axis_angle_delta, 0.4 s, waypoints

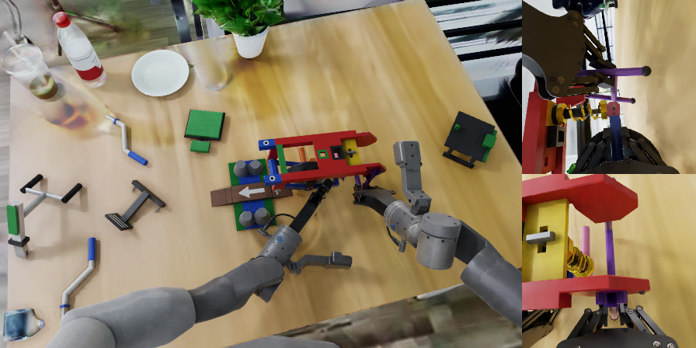R 498 -161 57, 64 32 -70, 23 -95 -22, 12. L 497 -88 54, 86 -52 -2, 0 4 -100, 12. Camera 123 25 878, 43 4 -90, 10 -100 0

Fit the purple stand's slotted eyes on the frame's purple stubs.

right position: -0.1 0.3 0.1; rotation: -0.40 -0.34 -0.85 0.1; gripper: 2.8
left position: 0.0 0.0 0.0; rotation: -0.30 -0.89 -0.35 0.1; gripper: 0.0
